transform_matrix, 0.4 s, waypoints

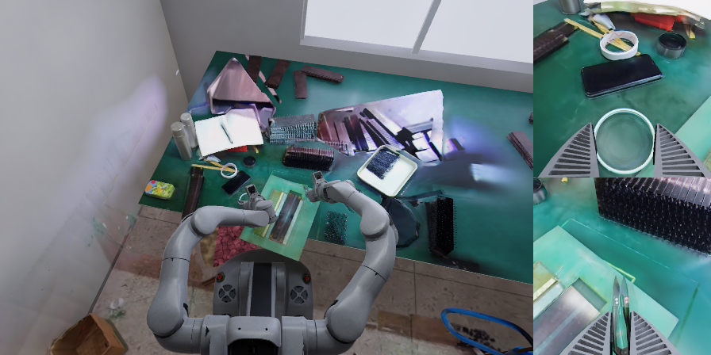R 708 -234 50, 47 17 -86, 33 -94 0, 21. L 677 79 42, 59 30 -75, 46 -89 1, 78. Camera -114 -37 1420, 56 1 -83, 2 -100 0
right matrix: 0.814 0.334 0.475 0.708 0.288 -0.943 0.170 -0.234 0.504 -0.001 -0.864 0.050; gripper: 0.021
left matrix: 0.658 0.464 0.593 0.677 0.350 -0.886 0.305 0.079 0.667 0.007 -0.745 0.042; gripper: 0.078

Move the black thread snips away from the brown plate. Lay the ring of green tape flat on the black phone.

right matrix: 0.859 0.125 0.496 0.687 0.108 -0.992 0.062 -0.140 0.500 0.000 -0.866 0.059; gripper: 0.013
left matrix: 0.737 0.079 0.671 0.748 0.061 -0.997 0.051 0.123 0.673 0.003 -0.740 0.051; gripper: 0.068
